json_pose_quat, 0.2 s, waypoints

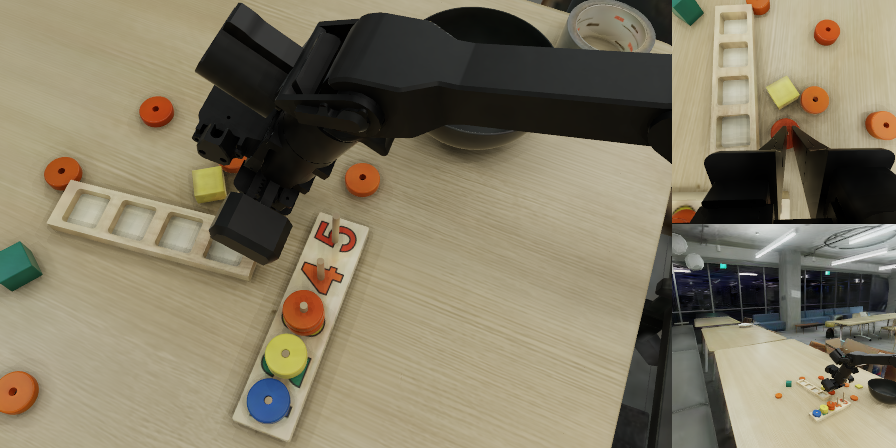R 566 -168 24, 46 -12 -88, -25 -97 0, 6. Camera 456 129 549, 4 -44 -89, -100 -9 -1
{"arm": {"position": [0.566, -0.168, 0.024], "rotation": [0.030, 0.961, -0.123, 0.245], "gripper": 0.006}}

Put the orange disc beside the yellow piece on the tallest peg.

{"arm": {"position": [0.565, -0.172, 0.023], "rotation": [0.032, 0.962, -0.124, 0.240], "gripper": 0.008}}
